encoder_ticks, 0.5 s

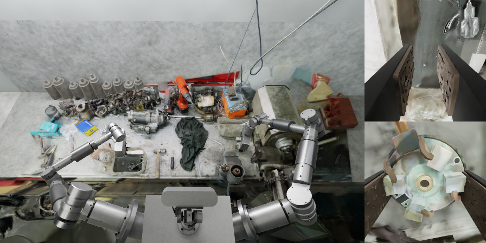R joints -19 55 -10 -65 107 49 -42, 534 -393 36, 0 0 -100, 96 -26 -1, 62. L joints 57 65 -56 -96 -55 91 34, 447 391 117, 0 0 -100, -100 -9 0, 20. Camera -159 18 1373, 56 0 -83, 0 -100 0
1828,2677,1931,1312,3265,2602,1568,62,2696,2793,1415,959,1421,3078,2434,20

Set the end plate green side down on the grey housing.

1881,2632,1925,1250,3268,2636,1595,22,2760,2801,1327,913,1358,2979,2469,54
